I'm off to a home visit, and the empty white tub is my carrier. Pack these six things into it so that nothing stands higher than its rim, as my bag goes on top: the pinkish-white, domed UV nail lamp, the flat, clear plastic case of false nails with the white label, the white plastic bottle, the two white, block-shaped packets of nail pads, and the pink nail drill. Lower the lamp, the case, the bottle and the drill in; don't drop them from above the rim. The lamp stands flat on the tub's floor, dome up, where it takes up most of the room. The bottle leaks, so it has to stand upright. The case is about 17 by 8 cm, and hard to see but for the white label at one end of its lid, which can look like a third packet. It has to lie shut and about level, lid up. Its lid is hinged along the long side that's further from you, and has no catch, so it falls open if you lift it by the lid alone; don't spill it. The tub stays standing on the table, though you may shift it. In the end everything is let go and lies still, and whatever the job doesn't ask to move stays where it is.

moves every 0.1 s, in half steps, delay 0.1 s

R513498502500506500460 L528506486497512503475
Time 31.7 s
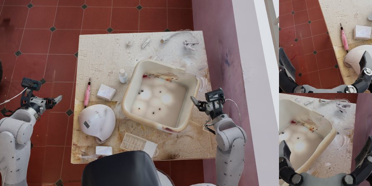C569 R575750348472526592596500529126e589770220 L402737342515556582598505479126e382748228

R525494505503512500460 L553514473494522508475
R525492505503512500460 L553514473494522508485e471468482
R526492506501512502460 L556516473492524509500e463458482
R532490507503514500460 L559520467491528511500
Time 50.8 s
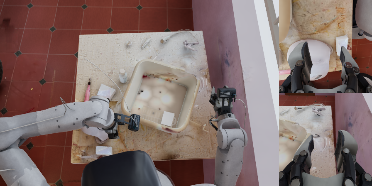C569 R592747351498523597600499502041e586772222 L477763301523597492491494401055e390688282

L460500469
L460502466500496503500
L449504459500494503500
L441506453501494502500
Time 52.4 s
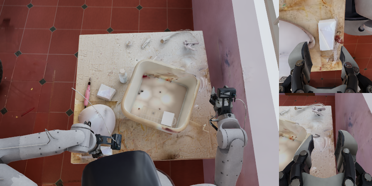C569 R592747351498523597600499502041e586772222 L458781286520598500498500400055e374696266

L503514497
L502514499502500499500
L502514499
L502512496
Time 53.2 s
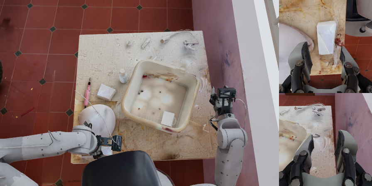C569 R592747351498522597600499502041e586772222 L458785286520598501498501400055e374698266

hold
L506522498
L510542496
L509548492
L506546492497498500500
L503540495
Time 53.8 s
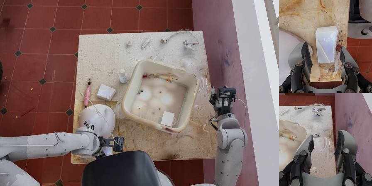C569 R592747351498522597600499502041e586772222 L460793286521598501499502400055e376701269

L503538495
L503522497500500500469
L500508497498500501469
L500500500500500500481
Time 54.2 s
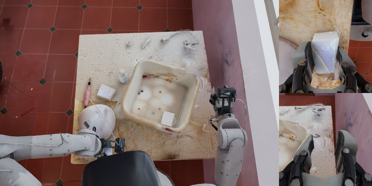C569 R592747351498522597600499502041e586772222 L460798285521598501499501400040e378704271

L500500500500500500489e497508497
L500500500500500500489
L500500500500500500489
L497462500
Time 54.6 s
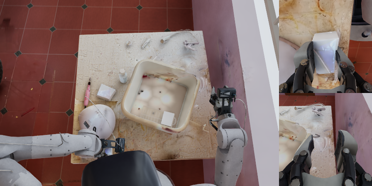C569 R592747351498522597600499502041e586772222 L460798285521598501499501400037e377704270

L494426500
L495404507
L495404507502502499490
L495402510499502498490
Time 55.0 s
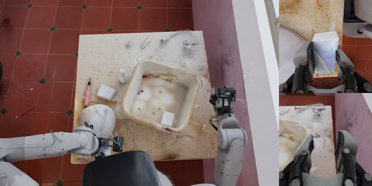C569 R592747351498522597600499502041e586772222 L459787284520598499500499400037e375699267

L495404510499500498490e488474476
L494404511500500500490e489476478
L495404510500502500490
L499440511
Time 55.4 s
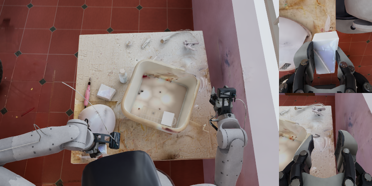C569 R592747351498522597600499502041e586772222 L457766284520598494499494400037e372693262

L499478511
L498498504
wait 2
L521498521500502500490
L544496541500506500490
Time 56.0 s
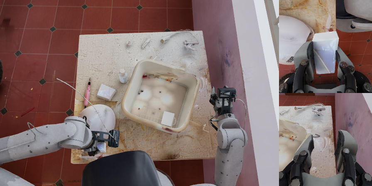C569 R592747351498522597600499502041e586772222 L458761286520598495499496400037e373690263

L556498549500508500490
L540498534
L542498533499504498490
L549498542499506498490e549482547
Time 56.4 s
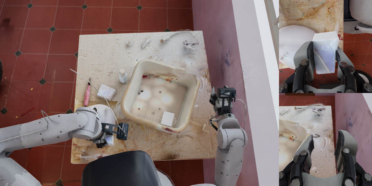C569 R592747351498522597600499502041e586772222 L467761294520598495495496400037e381689274

L559498550502508499490e559478552
L537498537
L537500534500504500490
L548500540500506500490
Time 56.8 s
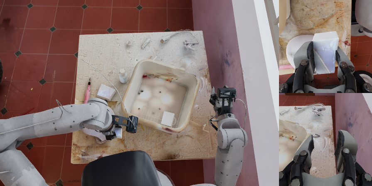C569 R592747351498522597600499502041e586772222 L476761302520598494490496401037e390687282

L558498548500508500490
L542498533
L540498534500504500490e547486523
L549498542500506500490e559486526
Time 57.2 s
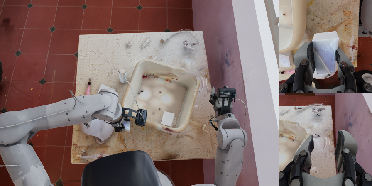C569 R592747351498522597600499502041e586772222 L485760310520598493486496401037e400686289

L554498551500506500490
L539500535
L539500535500504500490
L549498542500506500490
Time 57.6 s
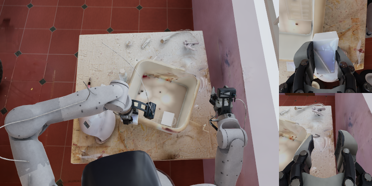C569 R592747351498522597600499502041e586772222 L494760318519598492482496402037e411685293

L559498547500506500490
L540498534
L540504534499504498490
L548506543499506498490e569502509
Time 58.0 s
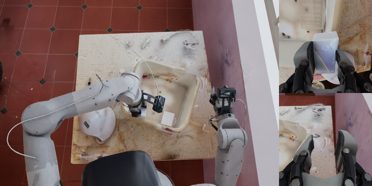C569 R592747351498522597600499502041e586772222 L503760326519598491478496403037e423686296

L559508547500508500490e583506507
L536506535
L519534518
L509562511
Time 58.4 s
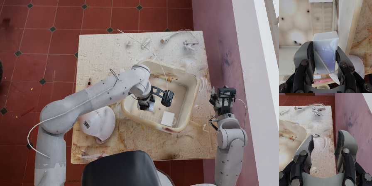C569 R592747351498522597600499502041e586772222 L512762333519598491474496404037e435688297

L511576504
L508550501
L503548497
L502552499
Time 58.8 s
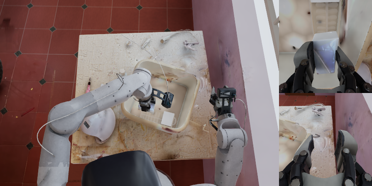C569 R592747351498522597600499502041e586772222 L513773335518598491474496404037e438695298

L500556494
L502544496
L502536496
L502526496
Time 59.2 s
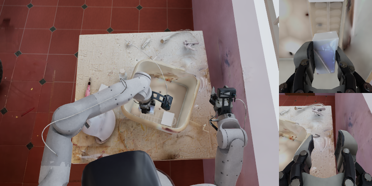C569 R592747351498522597600499502041e586772222 L513782335518598491474496404037e439700298

L502520496
L502518499
L502518499
L500516497
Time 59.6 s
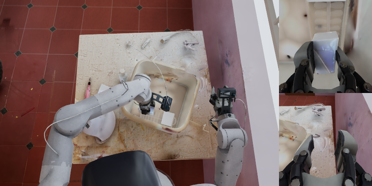C569 R592747351498522597600499502041e586772222 L513786335518598491474496404037e440702298

L502516496
L502516499
L502514499
L500508497500502500516
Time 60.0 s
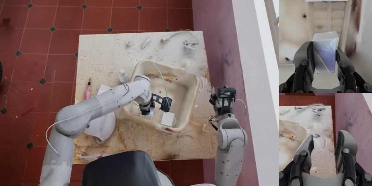C569 R592747351498522597600499502041e586772222 L513788335519598491474496403037e440704297

L502504496499502498516
L502502496499500498511
L503502497
hold
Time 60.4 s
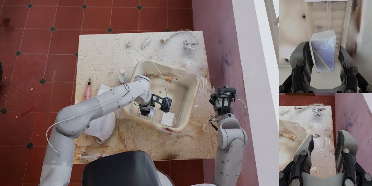C569 R592747351498522597600499502041e586772222 L513789335519598491474496404050e440704297

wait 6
L500452500
L500406500
L500378506
L500378506
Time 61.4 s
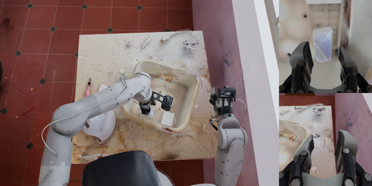C569 R592747351498522597600499502041e586772222 L514778333519598489474494404050e438698298

L477398504503494492534
L456418501506486482534
L438454496505478475522e369500486
L436478490505476472505e363522476
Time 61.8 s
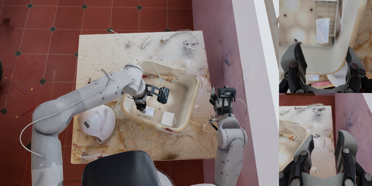C569 R592747351498522597600499502041e586772222 L508759334528596494482499402081e425689296

L432494482501476470500
L433492484502476472500
L433492487502476472500
L433492484502476472500
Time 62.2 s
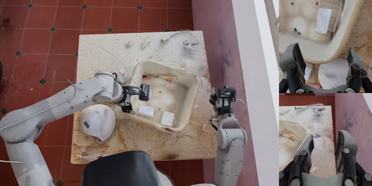C569 R592747351498522597600499502041e586772222 L495757333548588503500504400084e400693289

L432494485502474472500
L432494485504476470500e408536415
L429496485505476472500e414534407
L429496482506476474500
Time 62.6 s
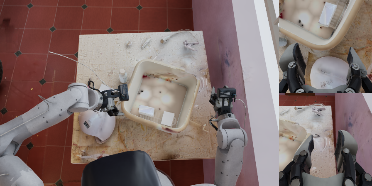C569 R592747351498522597600499502041e586772222 L481755331563576516519505402084e380699274

L453498485504486483500
L453504482508488488500
L445502479517484483500
L445506479512486487500
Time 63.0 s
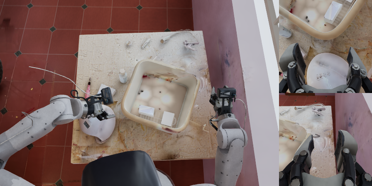C569 R592747351498522597600499502041e586772222 L470754329571564529532508406084e370701258

L447512472515490490500
L441512469522488489500
L447516469515488493500
L451518465519490494500
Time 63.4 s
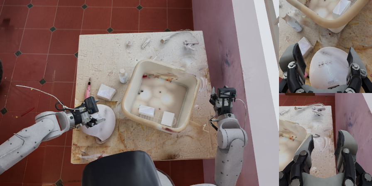C569 R592747351498522597600499502041e586772222 L458755325572553544541518411084e363699240

L446516465527492495500
L456520467516494497500
L455518470517492496500
L447514466529490496500
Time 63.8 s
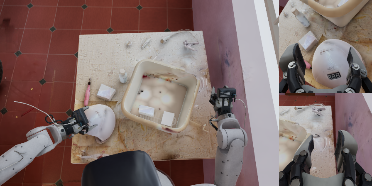C569 R592747351498522597600499502041e586772222 L449757320571542556546532417084e362696227

L455520470517492498500
L461520470516494497500
L456514474523494496500
L452524472517492498500
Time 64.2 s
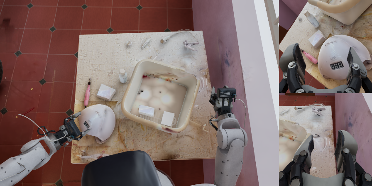C569 R592747351498522597600499502041e586772222 L440759315570528566551545427084e362693220

L473516484507494499500
L477512486507496499500
L477506486511496498500
L474512485507496499500
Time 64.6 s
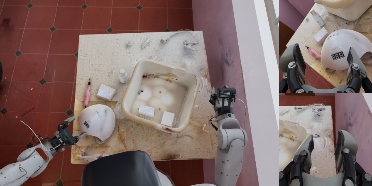C569 R592747351498522597600499502041e586772222 L435760312568522570554550432084e363692219

L481510487507496499500
L482508492507496499500
L487508491504498499500
L488506492503498500500
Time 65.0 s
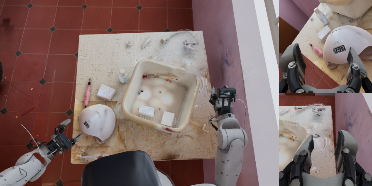C569 R592747351498522597600499502041e586772222 L431762310566516573556554438084e363692218

L491506492506498500500
L489504494
L492506494
L496504495
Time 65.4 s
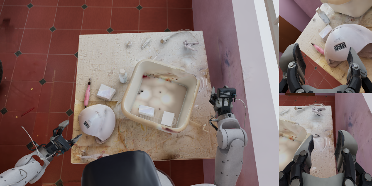C569 R592747351498522597600499502041e586772222 L429762309565514574557556440084e363692218

L497502497
hold
hold
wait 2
L495512497510500512490
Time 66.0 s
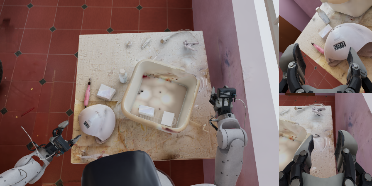C569 R592747351498522597600499502041e586772222 L428763308565514575557556440084e363692218

L492522494521500524490
L490530495521500530494
L490528495521502530500
L490526495521502530500
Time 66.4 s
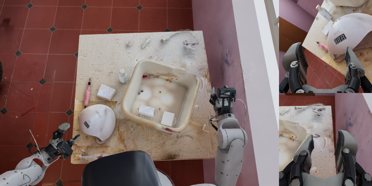C569 R592747351498522597600499502041e586772222 L427766307563514576545573449075e362693220

L490530495521500530500
L496532498521502527500
L500536500521504527500
L501538504522504529500
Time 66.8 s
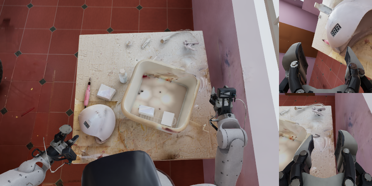C569 R592747351498522597600499502041e586772222 L426771307562515577526589462075e362695223

L501538504521504527500
L513530518514504519500
L525522532509502513500
L534510542505502506500
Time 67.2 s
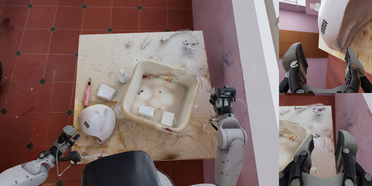C569 R592747351498522597600499502041e586772222 L427778309561516577509596473075e362700228

L538500547
L536498548
L536498548
L521498530503500500460
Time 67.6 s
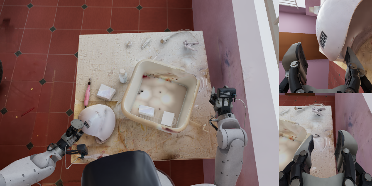C569 R592747351498522597600499502041e586772222 L434780317562517577507596474075e363705235

L508496512503500500460e502510499
L500498503500500500460e499506493
L500496503502500499460
L500496503502498499467
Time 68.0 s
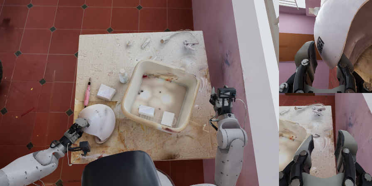C569 R592747351498522597600499502041e586772222 L436779320562516577507597475032e363707236

L500502500498500501470
L502502499498500501470
L502502499498500501470
L509480508500500497490
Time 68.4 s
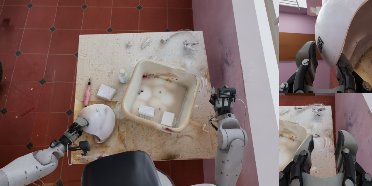C569 R592747351498522597600499502041e586772222 L436779320561515577507597475030e363707236

L514456517505500496490
L520438523509500495490
L518434524510500494474
L515428527508500493479
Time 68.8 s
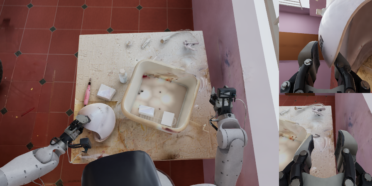C569 R592747351498522597600499502041e586772222 L439771323562512578509597478019e363705235

L512420529508500493483
L509410535509498495487
L504404541510496496490
L504390550513494494490
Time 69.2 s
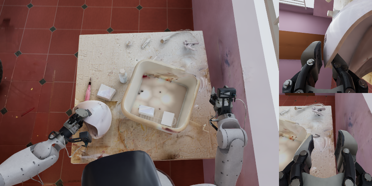C569 R592747351498522597600499502041e586772222 L440759328561509579512597479011e362702233

L499388554513490494490
L499388554512490495490
L499386554510490496490
L498384552512490495490
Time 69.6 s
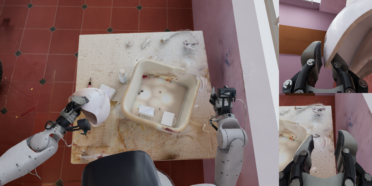C569 R592747351498522597600499502041e586772222 L440741338555505583516597484011e362699232

L499382551512490495490
L501422531510494496490
L505458512510500499490
L504484502
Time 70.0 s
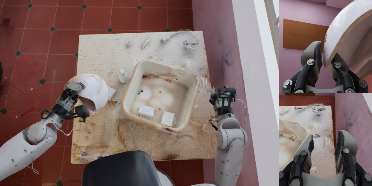C569 R592747351498522597600499502041e586772222 L439726346550500586519598489011e362698233

L501486502
L501484502
L501484502
L501486502
L500492500
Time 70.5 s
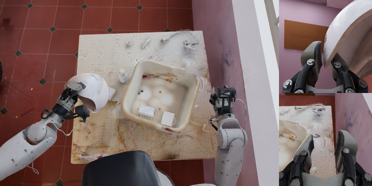C569 R592747351498522597600499502041e586772222 L439725346551500586519598490011e362698233

L500496500
hold
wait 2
L530500504499496498490
L560500509499492498490
